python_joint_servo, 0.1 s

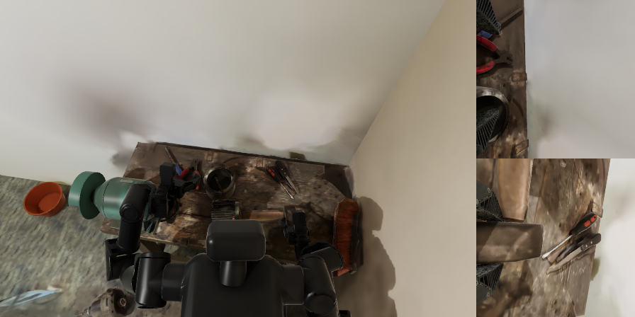R joints 30 -15 -11 -161 -37 77 -22, 332 -235 70, 73 3 -68, 9 -99 6, 47. L joints -17 33 13 -138 115 79 75, 465 218 259, 85 -16 -51, -19 -98 0, 89. Camera -141 -29 1297, 54 3 -84, 3 -100 -1
right.servo_j([0.532, -0.254, -0.188, -2.816, -0.648, 1.351, -0.382])
right.gripper.move(0.047)
left.servo_j([-0.297, 0.580, 0.220, -2.403, 2.013, 1.383, 1.308])
left.gripper.move(0.089)

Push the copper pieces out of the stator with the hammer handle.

right.servo_j([0.516, -0.258, -0.124, -2.810, -0.710, 1.342, -0.495])
right.gripper.move(0.004)
left.servo_j([-0.175, 0.704, 0.104, -2.536, 2.118, 1.179, 1.443])
left.gripper.move(0.064)
